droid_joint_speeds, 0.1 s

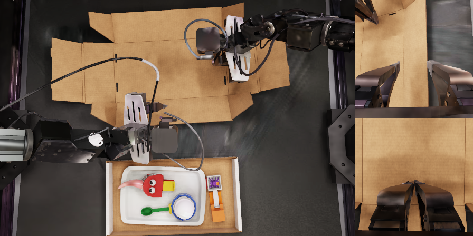R joints -36 16 26 28 33 -61, 213 -94 28, -3 40 -91, 100 7 -1, 0. L joints -2 9 37 59 22 -51, 68 36 66, 34 -52 -78, -93 -5 -37, 45. Camera -10 5 717, 12 0 -99, 0 -100 0

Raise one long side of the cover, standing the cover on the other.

[-0.01, -0.01, 0.02, 0.02, -0.01, -0.04, 1.00, 0.00, 0.00, 0.00, 0.00, 0.00, 0.00, 0.34]
